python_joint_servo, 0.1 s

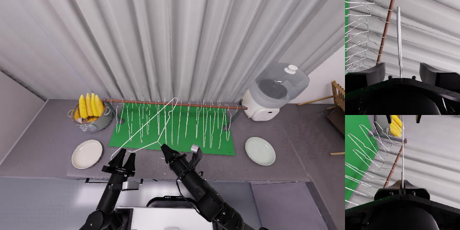R joints 55 81 -97 -27 37 103, 287 22 404, 76 61 -22, 2 31 95, 2. L joints -44 50 -50 85 30 -12, 277 181 355, 97 -24 8, 1 32 95, 60. Camera 150 -9 865, 53 0 -85, 0 -100 0
right.servo_j([0.968, 1.409, -1.685, -0.476, 0.639, 1.806])
right.gripper.move(0.002)
left.servo_j([-0.773, 0.880, -0.879, 1.490, 0.524, -0.203])
left.gripper.move(0.060)

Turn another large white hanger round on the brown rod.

right.servo_j([0.969, 1.406, -1.686, -0.479, 0.635, 1.807])
right.gripper.move(0.000)
left.servo_j([-0.968, 0.839, -0.865, 1.491, 0.728, -0.182])
